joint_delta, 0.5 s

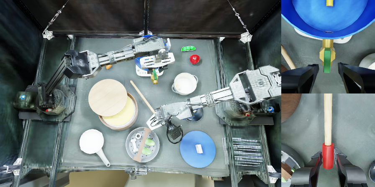R joints 11 16 16 -2 56 -113, -69 -69 38, 2 2 -100, 60 -80 0, 22. L joints 18 42 -44 0 92 -88, 145 -51 123, 0 1 -100, 24 -97 -1, 31. Camera -211 12 924, 29 1 -96, 2 -100 0

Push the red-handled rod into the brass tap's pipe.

R498529510501472500478 L500500500500500500501
